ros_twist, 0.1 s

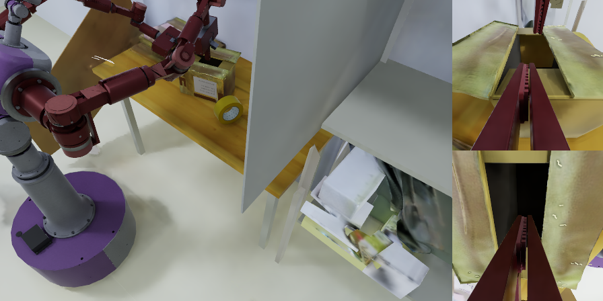R 826 -225 184, 9 3 -100, -95 -30 -9, 0. L 813 -120 162, 27 -91 -30, -96 -29 -1, 0. Base. Camera -79 -1124 1062, 48 42 -77, 66 -75 0

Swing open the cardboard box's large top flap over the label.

right_twist: {linear: {x: -0.007, y: -0.010, z: -0.059}, angular: {x: 0.00, y: -0.01, z: -0.08}}
right_gripper: {position: 0.000}
left_twist: {linear: {x: 0.000, y: 0.000, z: 0.000}, angular: {x: 0.00, y: 0.00, z: 0.00}}
left_gripper: {position: 0.000}
cmd_vel: {linear: {x: 0.000, y: 0.000}, angular: {z: 0.00}}
